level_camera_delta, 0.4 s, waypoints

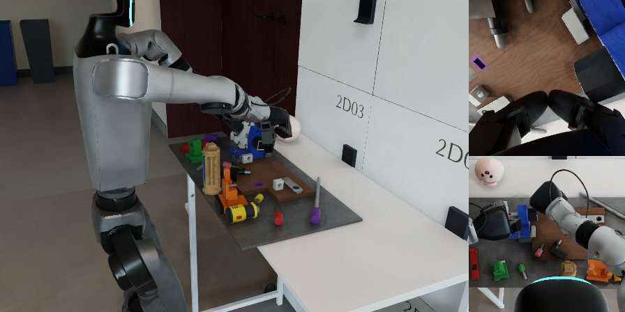R 100 449 1055, 14 97 -20, 23 17 96, 0, tips -13 84 122, -12 91 121, -50 44 58. L 17 433 1171, 53 81 23, 38 1 -93, 9, tips 6 76 120, 9 92 126, 46 41 54. Camera 514, 0 40 92, 100 -1 0

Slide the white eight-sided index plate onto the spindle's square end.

R500500500500500500500t500500500i500500500m500500500 L503499498501501499491i500500500
